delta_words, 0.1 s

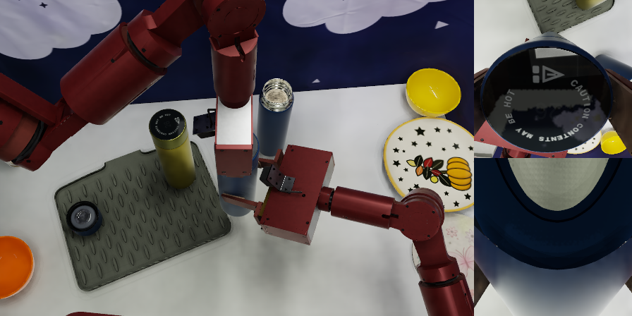R 2 740 308, -90 28 33, 35 0 94, 64. L -3 628 309, 0 100 -1, 1 1 100, 64. Camera 962, 0 91 42, 100 0 0

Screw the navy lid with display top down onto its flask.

R left 2 up 5 near 2 tipaway 0 close 41 L down 1 away 1 cw 22 close 41
